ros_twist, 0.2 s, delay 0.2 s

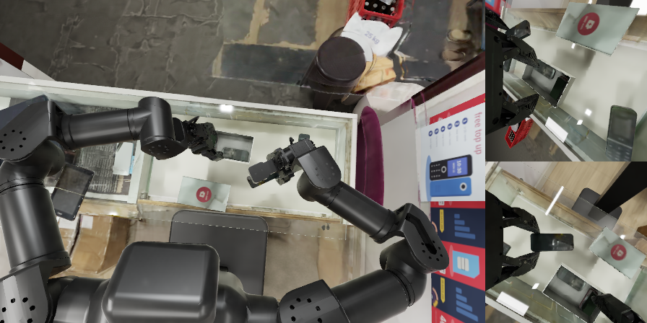R 337 -210 72, -8 11 -99, 86 50 -2, 47. L 416 -10 79, 16 -34 -93, 91 41 1, 66. Camera 215 -100 1006, 15 0 -99, 10 -100 1

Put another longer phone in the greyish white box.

right_twist: {linear: {x: 0.064, y: 0.068, z: 0.013}, angular: {x: -0.17, y: -0.07, z: -0.41}}
right_gripper: {position: 0.034}
left_twist: {linear: {x: 0.036, y: 0.114, z: 0.002}, angular: {x: 0.05, y: 0.04, z: 0.72}}
left_gripper: {position: 0.067}
